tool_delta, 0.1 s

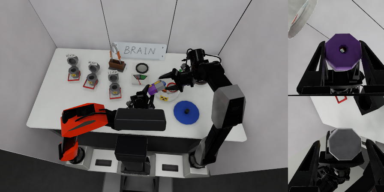R 119 663 429, -80 58 16, 51 79 -34, 65. L 50 699 408, 33 18 92, -51 -79 34, 48. Camera 899, 2 88 48, 100 -2 0

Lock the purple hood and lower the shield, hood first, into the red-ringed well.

R498503517498499499501 L500500500500500500456
